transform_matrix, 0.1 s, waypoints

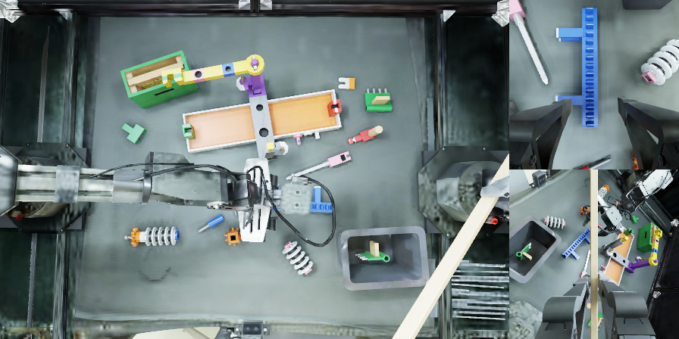R -5 -298 337, -2 69 -73, 72 51 46, 8. L -32 -46 67, -14 -49 -86, -99 5 14, 47. Camera -5 -7 717, 7 1 -100, 1 -100 0
right matrix: -0.689 0.724 -0.016 -0.005 0.520 0.510 0.685 -0.298 0.504 0.464 -0.728 0.337; gripper: 0.008
left matrix: 0.025 -0.989 -0.144 -0.032 -0.873 0.048 -0.485 -0.046 0.487 0.138 -0.862 0.067; gripper: 0.047

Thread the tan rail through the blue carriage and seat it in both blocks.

right matrix: -0.698 0.716 -0.009 -0.005 0.520 0.515 0.682 -0.294 0.493 0.471 -0.731 0.337; gripper: 0.000
left matrix: 0.035 -0.989 -0.142 -0.029 -0.869 0.039 -0.492 -0.052 0.493 0.141 -0.859 0.063; gripper: 0.048
